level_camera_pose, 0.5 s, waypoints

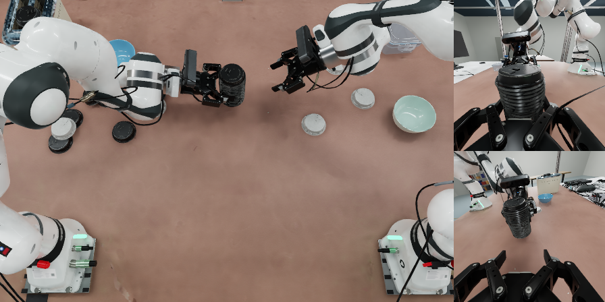R 136 911 606, -81 58 -5, 1 10 100, 89. L 13 913 577, 98 22 1, 1 0 -100, 84. Camera 1034, -1 93 36, 100 1 0
R534728402419558495501510600089 L503728394598522501501500400084

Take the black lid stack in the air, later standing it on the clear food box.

R521731399405526482482501598089 L503728394597522501501500400073
